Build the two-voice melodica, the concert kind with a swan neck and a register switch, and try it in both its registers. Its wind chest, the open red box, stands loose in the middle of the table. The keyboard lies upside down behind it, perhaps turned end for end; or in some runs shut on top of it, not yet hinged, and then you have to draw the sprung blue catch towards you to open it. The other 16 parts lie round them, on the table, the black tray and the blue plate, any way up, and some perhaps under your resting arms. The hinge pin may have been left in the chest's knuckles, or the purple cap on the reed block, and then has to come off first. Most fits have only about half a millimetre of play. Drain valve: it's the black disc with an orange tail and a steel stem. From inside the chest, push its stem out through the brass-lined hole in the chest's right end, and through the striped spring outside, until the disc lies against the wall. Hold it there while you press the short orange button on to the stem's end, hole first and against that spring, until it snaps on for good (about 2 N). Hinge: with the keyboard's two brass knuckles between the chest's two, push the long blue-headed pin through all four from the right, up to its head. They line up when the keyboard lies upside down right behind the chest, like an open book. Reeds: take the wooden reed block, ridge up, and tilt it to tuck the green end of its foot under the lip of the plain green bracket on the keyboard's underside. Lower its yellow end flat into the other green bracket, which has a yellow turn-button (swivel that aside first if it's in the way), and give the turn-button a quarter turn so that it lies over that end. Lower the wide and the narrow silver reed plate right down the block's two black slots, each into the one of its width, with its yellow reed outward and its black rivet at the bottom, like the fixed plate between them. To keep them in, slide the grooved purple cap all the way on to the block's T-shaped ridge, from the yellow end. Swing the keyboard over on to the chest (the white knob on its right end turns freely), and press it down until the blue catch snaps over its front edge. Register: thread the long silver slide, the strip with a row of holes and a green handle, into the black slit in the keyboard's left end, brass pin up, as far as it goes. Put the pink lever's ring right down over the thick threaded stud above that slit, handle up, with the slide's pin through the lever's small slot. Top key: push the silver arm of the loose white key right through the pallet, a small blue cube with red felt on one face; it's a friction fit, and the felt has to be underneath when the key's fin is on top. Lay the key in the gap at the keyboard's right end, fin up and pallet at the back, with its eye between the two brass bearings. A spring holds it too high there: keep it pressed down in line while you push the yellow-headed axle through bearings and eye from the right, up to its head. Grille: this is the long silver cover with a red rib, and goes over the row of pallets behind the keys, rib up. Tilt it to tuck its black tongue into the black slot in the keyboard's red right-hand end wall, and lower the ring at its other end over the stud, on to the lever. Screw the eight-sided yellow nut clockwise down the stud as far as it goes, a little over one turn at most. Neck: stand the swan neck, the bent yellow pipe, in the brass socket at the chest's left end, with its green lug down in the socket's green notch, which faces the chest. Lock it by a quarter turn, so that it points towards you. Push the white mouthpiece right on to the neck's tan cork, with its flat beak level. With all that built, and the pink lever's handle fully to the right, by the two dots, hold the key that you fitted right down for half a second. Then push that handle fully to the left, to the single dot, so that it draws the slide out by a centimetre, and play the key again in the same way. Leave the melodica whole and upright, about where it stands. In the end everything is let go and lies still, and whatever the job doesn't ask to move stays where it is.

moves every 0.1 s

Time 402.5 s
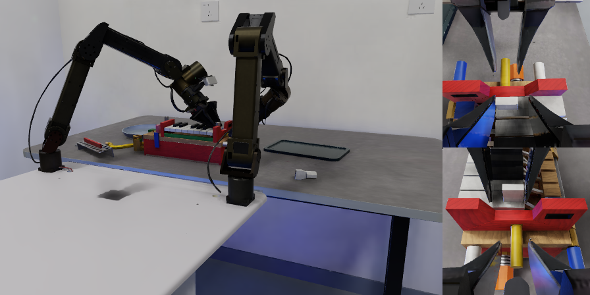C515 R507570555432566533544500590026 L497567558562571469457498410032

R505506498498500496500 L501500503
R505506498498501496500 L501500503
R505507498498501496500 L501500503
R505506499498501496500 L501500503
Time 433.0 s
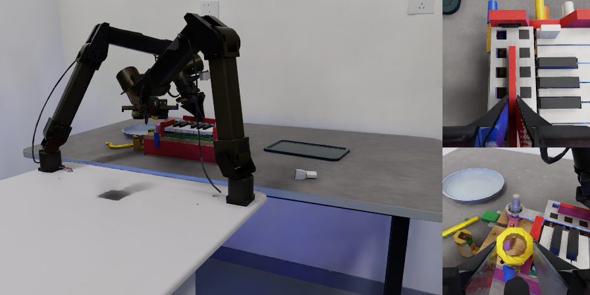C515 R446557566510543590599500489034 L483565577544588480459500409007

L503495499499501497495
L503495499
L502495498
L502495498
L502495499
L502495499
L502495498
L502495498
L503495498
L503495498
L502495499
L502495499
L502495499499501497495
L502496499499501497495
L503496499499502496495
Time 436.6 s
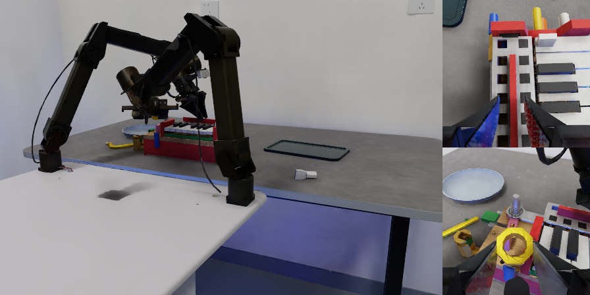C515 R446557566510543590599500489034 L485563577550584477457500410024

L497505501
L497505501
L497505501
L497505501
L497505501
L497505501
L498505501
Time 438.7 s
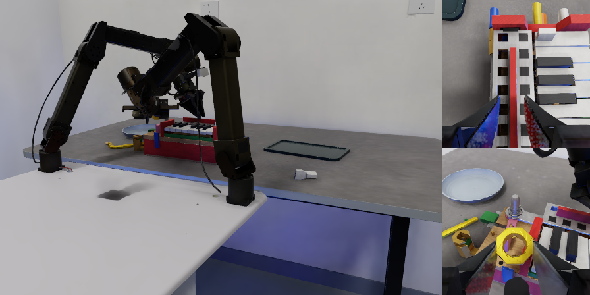C515 R447556567510543590599499490034 L482561578547585478459499409024

R499499506497497499490 L484473506498493502500
R499501505497497499490 L484483506495488504500
R500503505496496498490 L485491506493484506500
R499503505496496498490 L486496506492481506500
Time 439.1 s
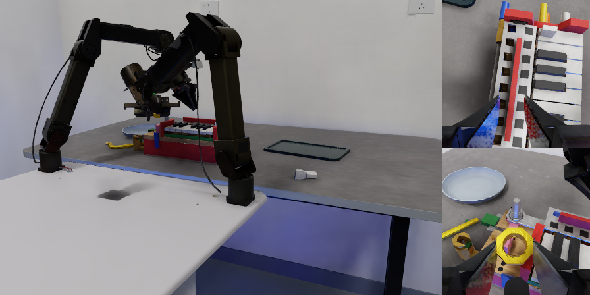C515 R447556569508546589600499492034 L476556581546587480473491404024

R499502506496496498490 L487497505492481506500
R499502506496496498490 L487498505493481506524
R500503506496496498490 L487499505493480506524
R499504505496496498490 L487498505493480506513
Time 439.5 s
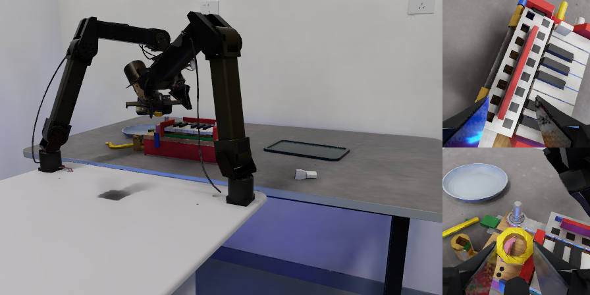C515 R448555572505549587600497495034 L472556583543588482499481402047

R499504505496496498490 L487498506493480506500
R499503505496496499490 L487499506493480506500
R499503506496496499490 L487499506494480506500
R499503506497496498490 L487498506494480505500
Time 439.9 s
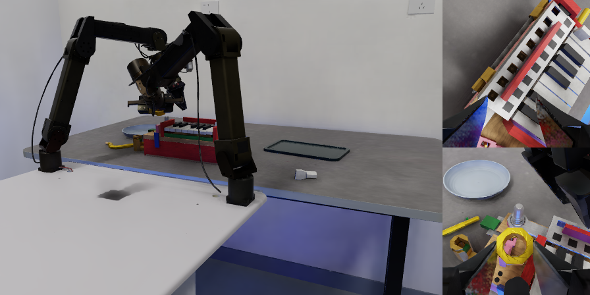C515 R448555574503552586600496499034 L467556585540590485525473407048

R499503505496496498490 L487498506494480505500
R499503505496496499490 L487498506494480505500
R499503506496496499490 L487498505494480505500
R499503506496496499490 L487498506494480505500
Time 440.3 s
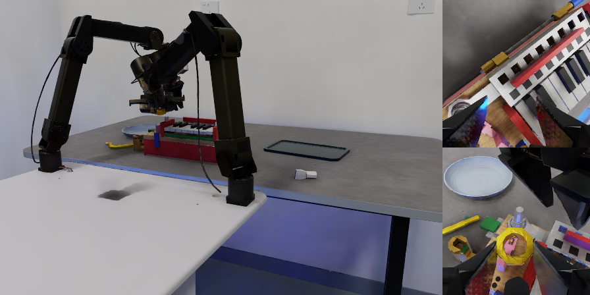C515 R448555577501555584600495502034 L462556587537592487549469419048

R499503506497496499490 L487499506494479505500
R499503506497496499490 L486499506495479505500
R499503506496495499490 L486498506495479505500
R499503506496495499490 L486498506495479505500
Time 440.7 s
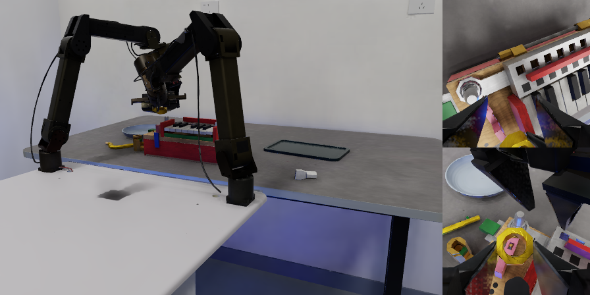C515 R449555579498557582600495506034 L458556589534593489571467437048

R499503505497496499490 L486499506495479505500
R498503505497496499490 L486499506495480505500
R498503506496495499490 L487499507496480505500
R499503506496495499490 L486499506496479505500
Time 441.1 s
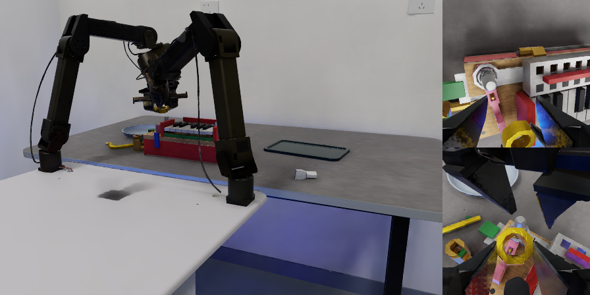C515 R449555582495560580599495510034 L453557591531595491586469460048

R499503506496495499490 L486498506496479505500
R499503506497496499490 L486498506496479505500
R499503506497496500490 L486499507496479505500
R498503505497495500490 L486498507497479504500
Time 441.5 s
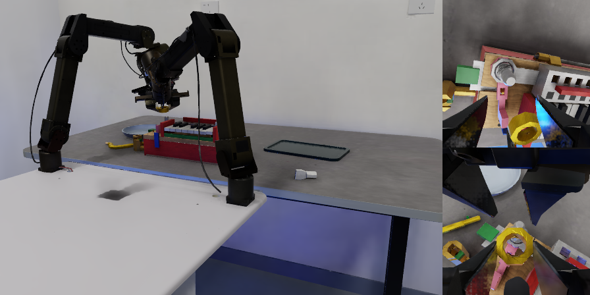C515 R450555584493562578599495514034 L449557593527596492595472486048

R498502506497495500490 L485499507497478504500
R498502506497495499490 L485499506497478504500
R499503506497495499490 L485499506497479505500
R499503506496495500490 L485499506497479505500
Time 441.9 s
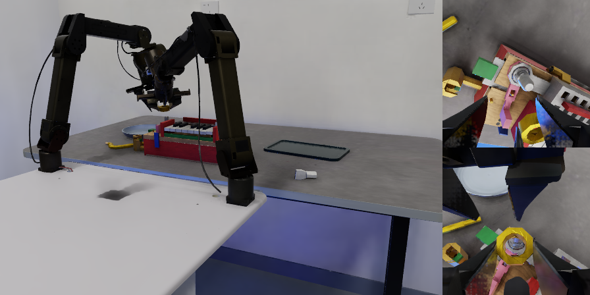C515 R450555587489564576598495518034 L444558595524597494596477513048

R498503506496495500490 L485499507497479505500
R498503506497495500490 L485498507498478505500
R498503505497495500490 L484498507498478505500
R499503506497496500490 L484498506498479505500
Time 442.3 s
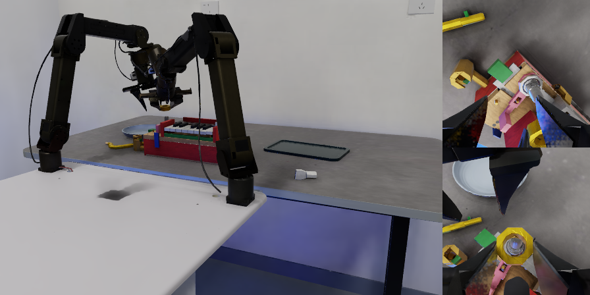C515 R450554590486566574597496522034 L440558597521598496590483540048

R498502506497496500490 L484499506498479505500
R499503506497495500490 L484500506498478505500
R499503505497495501490 L484499506498478505500
R498503505498495501490 L484499506499478505500
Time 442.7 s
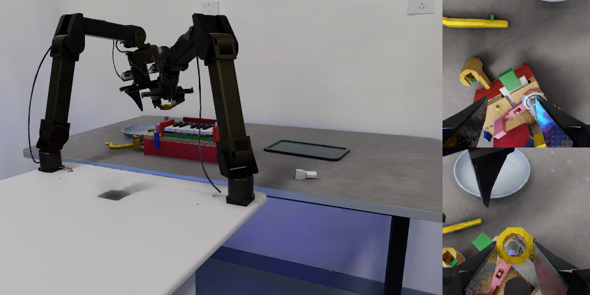C515 R451554593483568572597497526034 L435558600517598497577489563048

R497503505498496501490 L484499506499479505500
R498503505498496500490 L483499506499478505500
R499503504498496500490 L483499506499478505500
R498504503498496500490 L483499506499478505500
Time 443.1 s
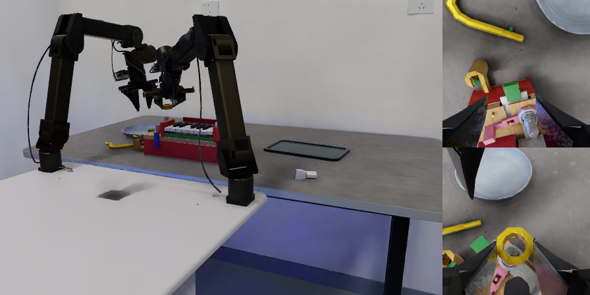C515 R451554595481569570596497529034 L430558602513599498557494582048

R497505502498497501490 L483499506499478505500
R497506501498497501490 L483499505499478505500
R498506501 L483499505499478505500
R498507501 L483499505500479505500
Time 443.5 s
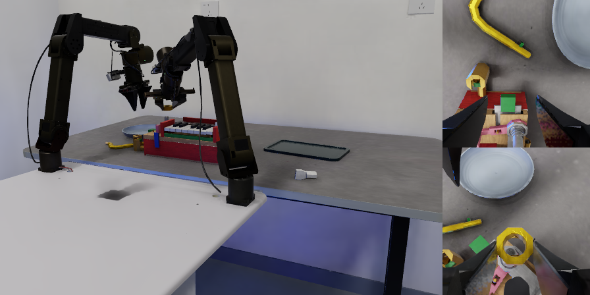C515 R451556595480569569595498530034 L426559604510600499533498594048

R497506500 L482499505500479506500
R497506500 L483499505500480506500
R496505501 L485499504500482505500
R496504501 L487499504500485504500
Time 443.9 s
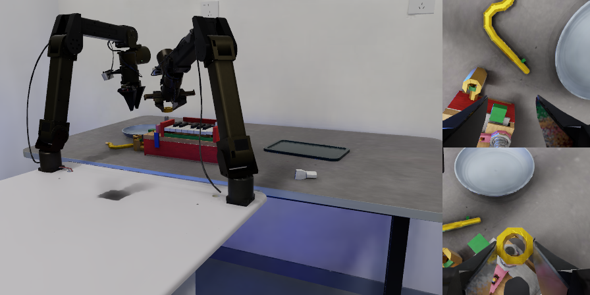C515 R451557595480570569595498530034 L421559606506600500510500599048

R497504501 L488499503500487504500
R497504500 L488499503500487504500
R497504500 L488499503500487504500
R497503500 L489499502500490504500
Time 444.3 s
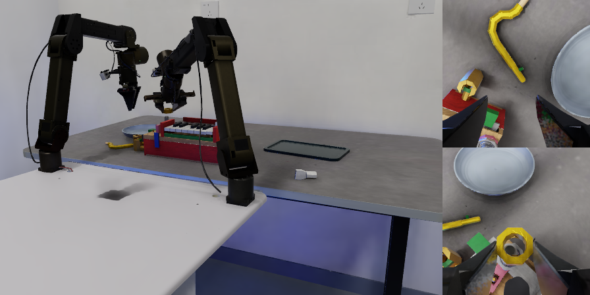C515 R451558595480570569595498530034 L418559607504600500495500600048

R497502501 L493499501500494503500
R497502501 L495498500500498503500
R497502501 L495498500
R497502501 L495499499
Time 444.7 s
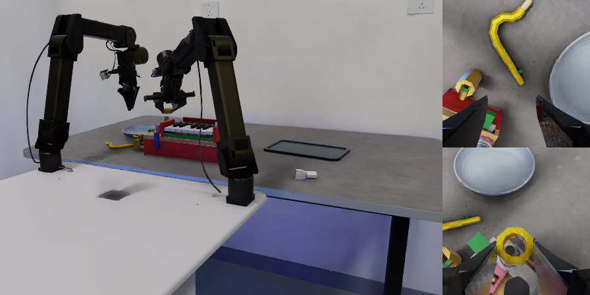C515 R451558595480570569595498530034 L418559608503600500491500600048

R497502500 L495499499
R497501500 L495499499
R497502500 L495499499
R497501501 L496499499
R497501501 L497499499
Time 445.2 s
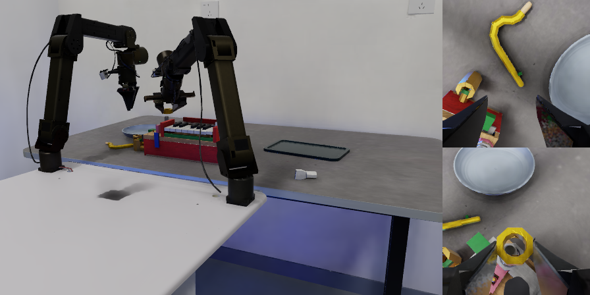C515 R451558595480570569595498530034 L417559608502600500491500600048

R497501500 L498499500
R497502500
R497502500
R497501500
R497501500
R497501500
R497501500
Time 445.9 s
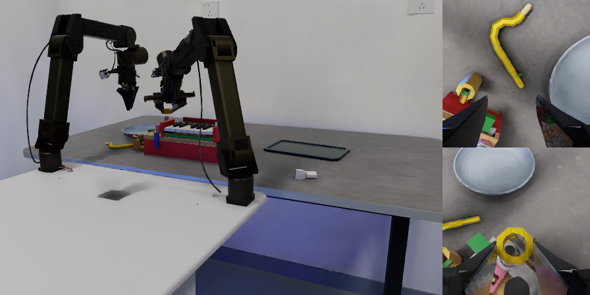C515 R451558595480570569595498530034 L417559608501600500491500600048

R497501501
R498501501
hold
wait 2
R498503500501499500490
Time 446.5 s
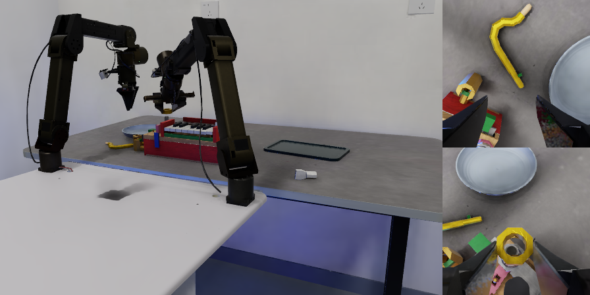C515 R451559595479570569595498531034 L417559608501600500491500600048

R497505499503500501490
R497506499503500501490
R497503499503500501490
R498501501
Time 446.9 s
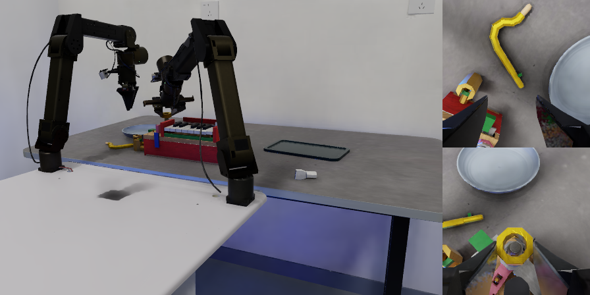C515 R450562595477568570595499532034 L417559608501600500491500600048

R499502501
R499504500
R500507500
R500508500
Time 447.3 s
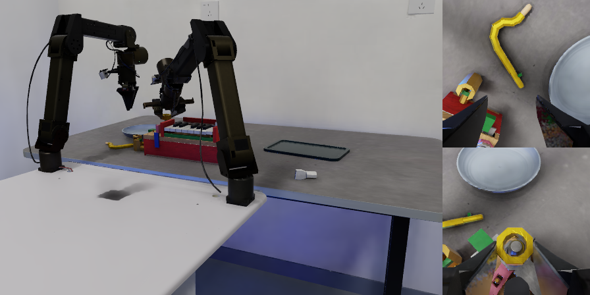C515 R450564595477567570595499532034 L417559608501600500491500600048

R500508500
R500506501
R500506501
R500507501
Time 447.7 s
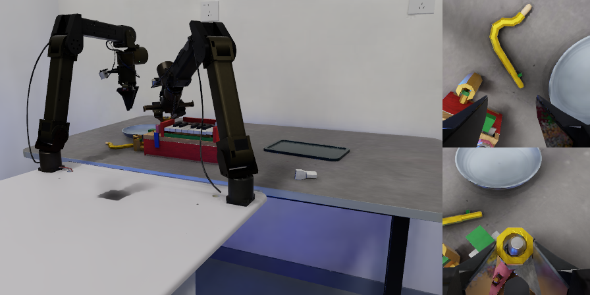C515 R450566595477567571595499532034 L417559608501600500491500600048

R500506501
R500506501
R500505501
R500505501
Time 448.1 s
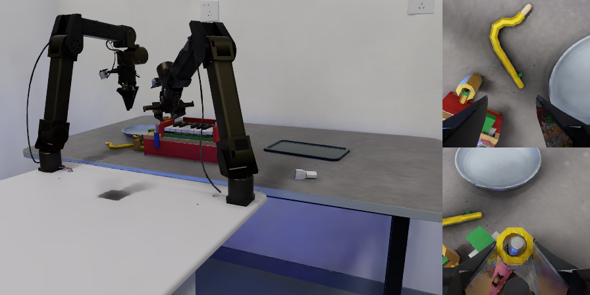C515 R450566595477567571595498532034 L417559608501600500491500600048

R500505501
R500506500
R500506501
R500505501
R500505500
R500506500
R500506501
R500505501
R500505501
R500506500
R501505500
R501503501
R501504501
R502504500
R502505500
R501507500
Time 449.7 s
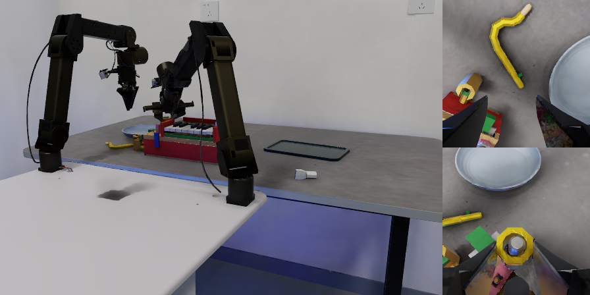C515 R450566595477566571595498532034 L417559608501600500491500600048

R501506500
R501506500
R501506500
R501506500
R501506500
R501506500
R501506500
R501506500
R501506500
R501506500
R500505500
R501506500
R501506500
R500504500
R501502500
R501502500499500499517
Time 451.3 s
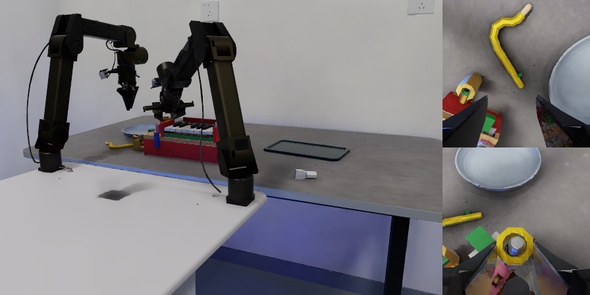C515 R450566595477566571595498532035 L417559608501600500491500600048

R500503500499500499517
R500502500500500500514
R502501499
R502502499
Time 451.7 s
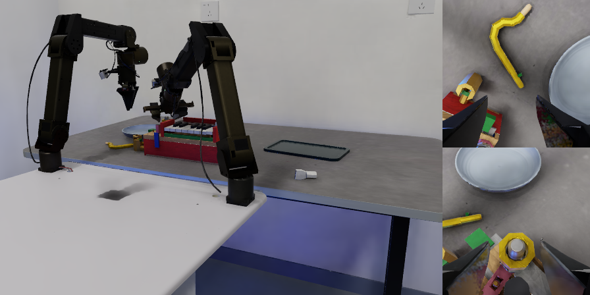C515 R450566596477566572595498532049 L417559608501600500491500600048

R502502498
R502502498
R502502498
R501502498
R502502497
R502502497
R501502498
R501502498
R502502498
R502502498
R501502498
R501502498
R502502498
R502502498
R502502498
R502502498
R501502498
R503492492 L502500499500499500500
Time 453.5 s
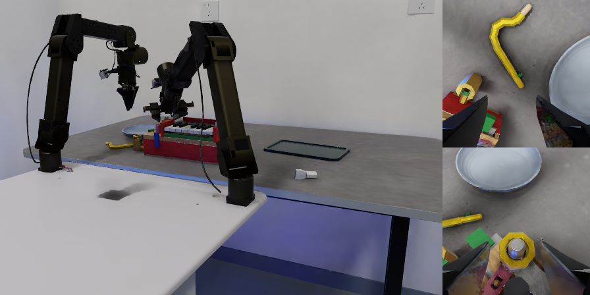C515 R450566595477566571595498532049 L417559608501600500491500600048

R505482487 L505500498
R510476485498502500500 L507500497500498499500
R511474484499504501500 L508501497
R520483480497509501500 L509501497500498500500
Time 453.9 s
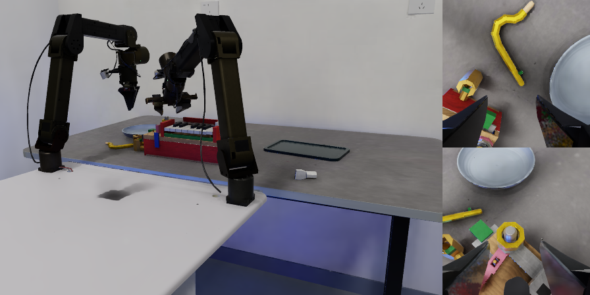C515 R454558589479568570596499529049 L418558607501600500489500599048

R527490478496514501500 L509502497500498500500
R526493480496514501500 L507502498
R527494481497514502500 L507502498500497500500
R529494479497515503500 L509502498500497500500
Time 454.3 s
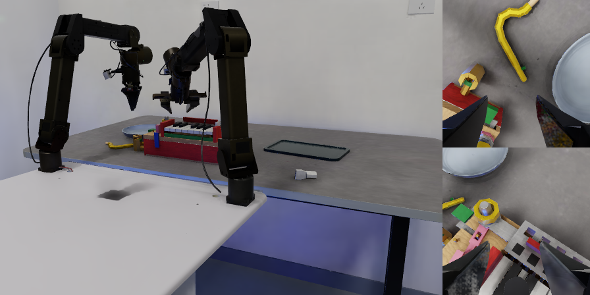C515 R464556580490572569599501513049 L421559606501600500486500599048

R527494481497514502500 L509502498
R528495480497515502500 L509502498500498500500
R530498478496516502500 L510502498500497500500
R528498480496515502500 L509502498
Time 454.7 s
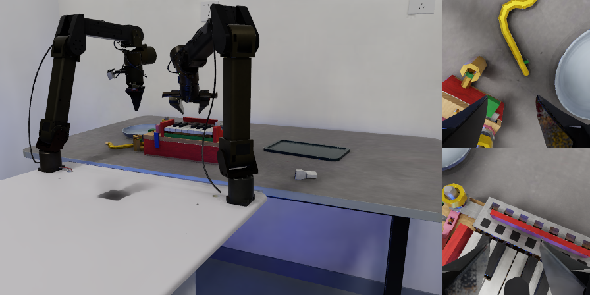C515 R475556572500576565600504495049 L424559605501600501484500599048

R528498480497515503500 L509502497499497500500
R530499478497516503500 L510502497500497500500
R528498481498514502500 L509502496
R528499480498515502494 L510502497499497500500
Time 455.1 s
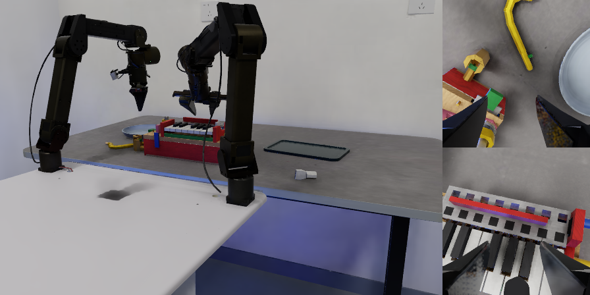C515 R485556564509579560597506477048 L428559604501600501481499598048

R530499478497516502494 L510502497499497500500
R528499480497515501500 L509503496499497500500
R528499480498515501500 L509502495
R530500478498515502500 L510502496499497500500
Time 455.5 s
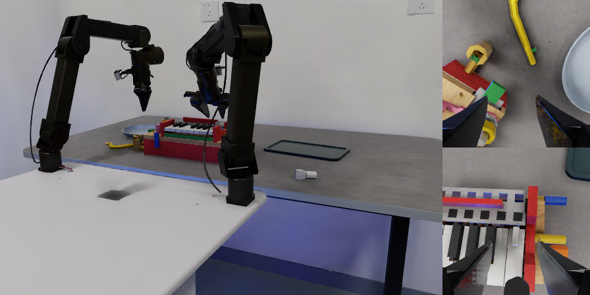C515 R495557556517582554591507460044 L431559603502600501478499597048

R528498480498514502500 L510503496499497500500
R527498479498515501500 L509503496499497500500
R529500477498516501500 L510502495499497500500
R528500479498515501500 L510502496
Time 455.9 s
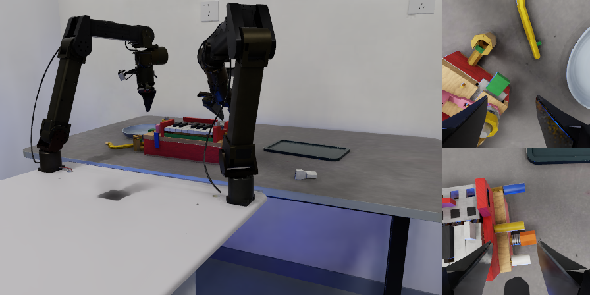C515 R506557548524585547582508443044 L435559602502600501474499597048

R528499479498515501500 L510503495499497500500
R530499478498515501500 L509503495499497500500
R527499479498514501500 L509502496
R526499479499514501500 L510502496499497500500
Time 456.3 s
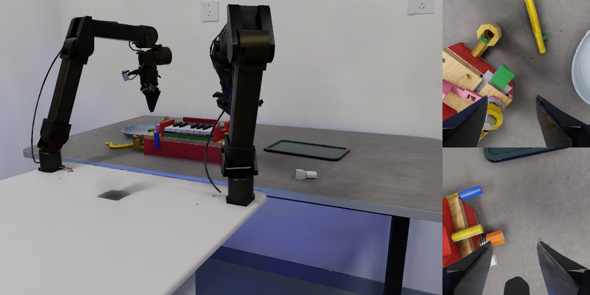C515 R517558540531587539570507429044 L438559600502600501471499596048

R528500477499515502500 L510503495499497501500
R525500479498514502500 L509503495499497501500
R524501479498513502500 L508503496
R527502477498514501500 L509503496499497500500
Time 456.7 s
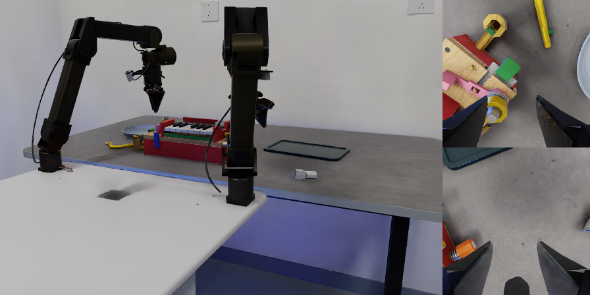C515 R527559532535589530555506417044 L441559599502600501468499595048

R525501479499513501500 L509503496499497500500
R524505479499513501500 L509502495499497500500
R525508478499514501500 L509502495
R525509480499513501500 L509503495499498501500
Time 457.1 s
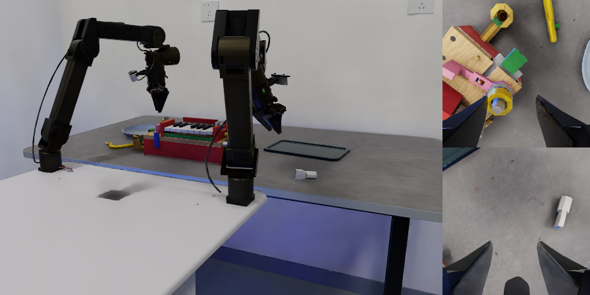C515 R537562523538590520538505408044 L445559598502600502465499594048

R524511482499512501500 L509503495499497501500
R524514483499512501500 L509503495499497501500
R523515484500511501500 L508503496498497500500
R516509490501507500500 L505503497
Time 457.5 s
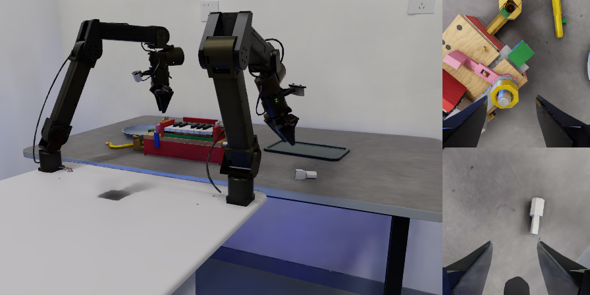C515 R546568516538592511522503402044 L448560597502600502462499593048

R513508494501505499500 L505503496
R513509494500505499500 L505503496499499500500
R512509493500505499500 L505503495
R510507495501504499500 L505503496
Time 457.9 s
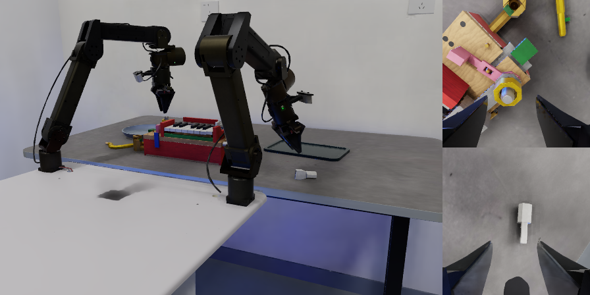C515 R550572512539592508514502401044 L449560596502600502461499592048

R508505497501503499500 L504503498499499500500
R507503498 L504503498
R507502498501502499500 L503503498
R506502498 L503503498
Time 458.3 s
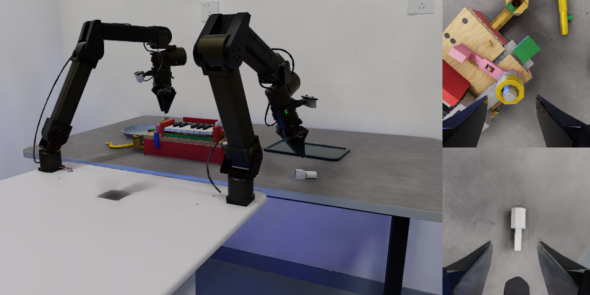C515 R552575511538592506511502401044 L450560596502600502461499592048

R506503499500502499500 L503502498498499501500
R506502499 L503502498
R505500499501501499500 L502503497
R503499500 L501503497
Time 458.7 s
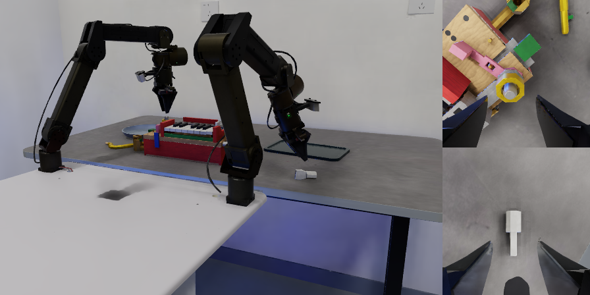C515 R554577510538592505509501400044 L451560596501600501460499592048

R502498501 L501503497
R501497502 L501503497
R501497502 L501503497
R501497501 L501503498
R502497501 L501503498
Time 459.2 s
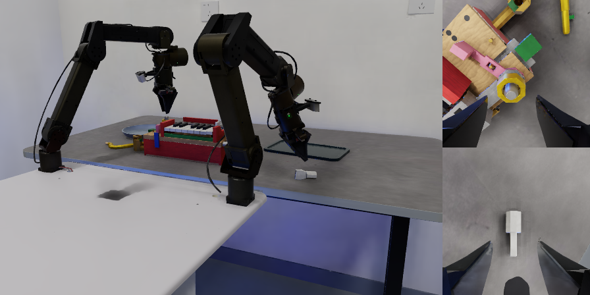C515 R554577510538592505509502400044 L451560596501600501460500592048

R502497501 L500502498
R501497501
R501497501
R501497501
R501497501
